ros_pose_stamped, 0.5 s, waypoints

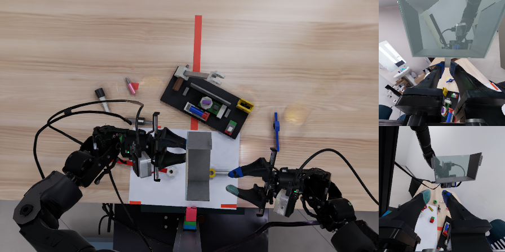R 172 -71 270, 0 99 17, 90 -8 44, 25. L 232 9 280, -7 -98 16, -87 -2 -49, 10. Camera 222 20 1209, 7 0 -100, 4 -100 0
right_pose: {position: {x: 0.1716, y: -0.0706, z: 0.2698}, orientation: {x: -0.341, y: -0.547, z: -0.651, w: 0.402}}
right_gripper: {position: 0.0249}
left_pose: {position: {x: 0.2321, y: 0.0093, z: 0.2802}, orientation: {x: 0.307, y: -0.571, z: 0.645, w: 0.405}}
left_gripper: {position: 0.0100}

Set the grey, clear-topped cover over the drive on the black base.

right_pose: {position: {x: 0.2157, y: -0.1155, z: 0.1698}, orientation: {x: -0.548, y: -0.379, z: -0.653, w: 0.359}}
right_gripper: {position: 0.0703}
left_pose: {position: {x: 0.2427, y: 0.0126, z: 0.2313}, orientation: {x: 0.559, y: -0.531, z: 0.542, w: 0.333}}
left_gripper: {position: 0.0000}
